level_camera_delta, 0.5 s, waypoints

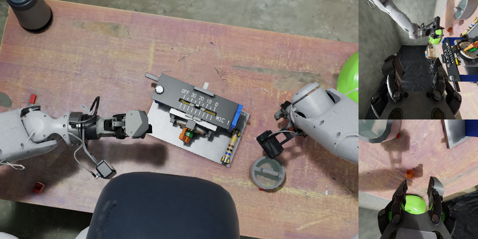R 305 1219 181, 0 100 1, -57 0 82, 54. L -73 1020 143, 100 -2 1, 2 100 -1, 78. Camera 1303, 0 99 15, 100 0 0

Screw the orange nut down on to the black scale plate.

R533524488499485500499 L500500500500500500499
